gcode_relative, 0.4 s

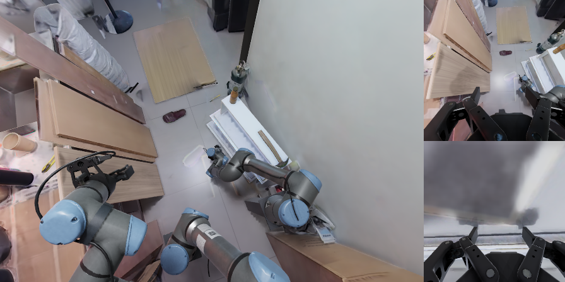R 548 -194 14, 8 -43 -90, 98 20 -1, 87. L 376 335 1185, 48 2 -88, 0 -100 -2, 87. Camera 188 39 1847, 26 -9 -96, -33 -94 0

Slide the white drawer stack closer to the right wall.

T1 G91 G1 X3.1 Y-11.4 Z-6.0
